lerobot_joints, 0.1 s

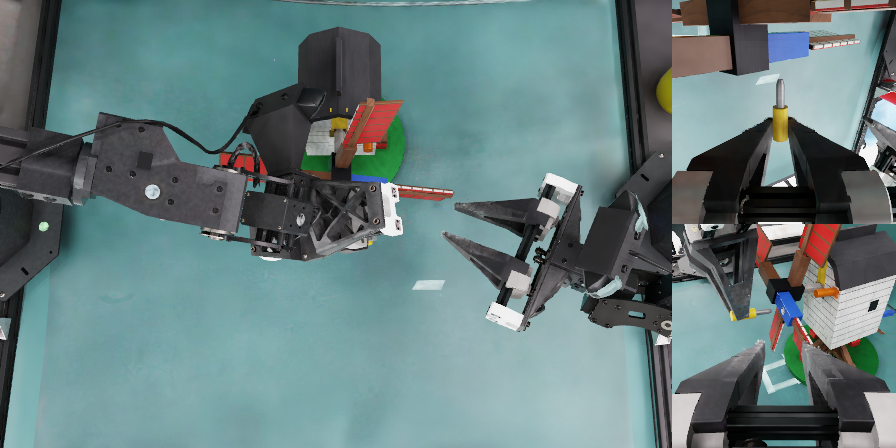R joints 34 -10 59 -105 61 139, -33 -125 193, 42 89 -18, 90 -43 -1, 26. L joints -7 7 10 11 40 -109, -41 -28 175, 6 -55 -84, 8 -83 55, 9. Camera -165 -11 786, 22 2 -98, 1 -100 -2
{"right_j1.pos": 34.0, "right_j2.pos": -10.4, "right_j3.pos": 58.9, "right_j4.pos": -104.8, "right_j5.pos": 60.7, "right_j6.pos": 139.2, "right_grip.pos": 39, "left_j1.pos": -7.2, "left_j2.pos": 6.6, "left_j3.pos": 10.2, "left_j4.pos": 10.8, "left_j5.pos": 39.9, "left_j6.pos": -109.3, "left_grip.pos": 14}

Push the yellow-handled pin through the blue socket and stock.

{"right_j1.pos": 34.0, "right_j2.pos": -10.4, "right_j3.pos": 58.9, "right_j4.pos": -104.8, "right_j5.pos": 60.7, "right_j6.pos": 139.2, "right_grip.pos": 40, "left_j1.pos": -5.2, "left_j2.pos": 7.6, "left_j3.pos": 8.2, "left_j4.pos": 7.7, "left_j5.pos": 41.9, "left_j6.pos": -106.0, "left_grip.pos": 0}
